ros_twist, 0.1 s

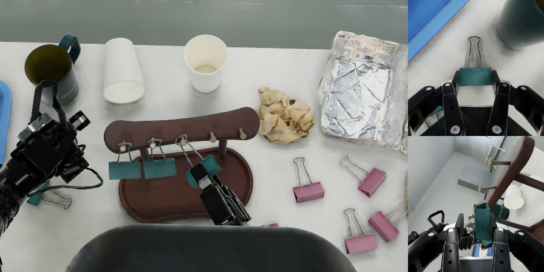R 344 -5 196, 83 56 4, 22 -26 -94, 40. L 453 267 24, 37 23 -90, 67 -74 9, 50. Camera 48 -13 1149, 35 1 -94, 2 -100 0

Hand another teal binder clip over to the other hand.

right_twist: {linear: {x: -0.005, y: 0.004, z: -0.072}, angular: {x: -0.25, y: 0.31, z: 0.02}}
right_gripper: {position: 0.040}
left_twist: {linear: {x: -0.005, y: 0.006, z: 0.104}, angular: {x: -0.02, y: -0.02, z: -0.01}}
left_gripper: {position: 0.008}
